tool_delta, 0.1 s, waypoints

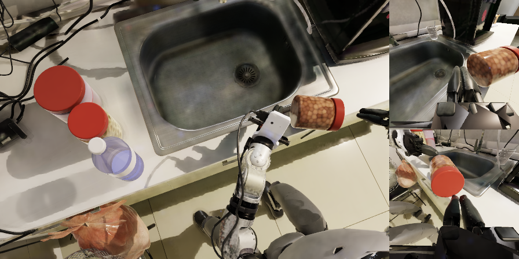R 444 775 237, -86 34 37, 40 1 92, 0. L 216 755 242, 45 27 85, 89 -2 -46, 0. Camera 841, 0 97 24, 100 0 0

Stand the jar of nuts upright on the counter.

R515484531500499501500 L485526524500500500500
